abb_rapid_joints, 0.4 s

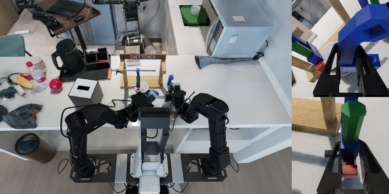R joints 32 120 -33 -67 -23 7, 413 -136 86, 92 15 -36, 16 -99 1, 21. L joints -57 107 -44 -49 28 26, 321 -1 190, 86 -44 -26, -52 -69 -51, 18. Camera -172 32 904, 55 -2 -84, -1 -100 1
T_ROB_R: MoveAbsJ [32.4,120.3,-32.7,-66.6,-23.1,6.7], vmax, fine, tool0;
T_ROB_R: g_MoveTo 20.7;
T_ROB_L: MoveAbsJ [-56.8,106.6,-43.6,-48.5,27.7,25.8], vmax, fine, tool0;
T_ROB_L: g_MoveTo 17.9;

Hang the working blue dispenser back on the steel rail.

T_ROB_R: MoveAbsJ [42.9,115.5,-35.3,-58.0,-36.3,12.6], vmax, fine, tool0;
T_ROB_R: g_MoveTo 0.0;
T_ROB_L: MoveAbsJ [-51.4,98.7,-40.0,-44.2,25.1,22.1], vmax, fine, tool0;
T_ROB_L: g_MoveTo 0.0;
